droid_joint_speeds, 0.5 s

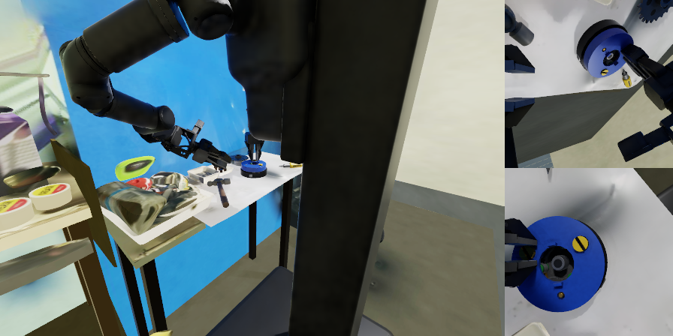R joints 122 -111 -79 -123 34 8 62, 269 -242 64, 0 0 -100, 56 83 0, 18. L joints -62 38 -100 -98 72 36 -40, 228 -22 107, -52 -69 -50, -71 2 71, 29. Camera -402 537 393, 62 -70 -35, -75 -66 0

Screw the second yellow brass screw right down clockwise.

[0.13, -0.06, -0.07, -0.21, -0.43, 1.10, -0.14, 0.87, 0.00, 0.00, 0.00, 0.00, 0.00, 0.00, 0.00, 0.72]
